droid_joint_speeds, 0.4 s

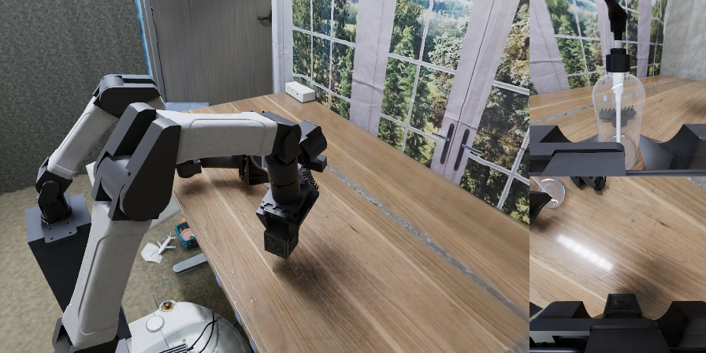R joints 11 118 101 -58 -4 -17, 408 -168 74, 23 11 -97, 48 -88 2, 43. L joints -9 134 62 72 24 0, 547 95 36, 84 -54 0, -54 -84 0, 66. Camera 97 -627 603, 42 71 -56, 86 -51 0

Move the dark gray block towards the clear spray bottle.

[0.24, 0.23, 0.42, -0.19, 0.12, 0.60, 0.59, 0.00, 0.00, 0.00, 0.00, 0.00, 0.00, 0.26]
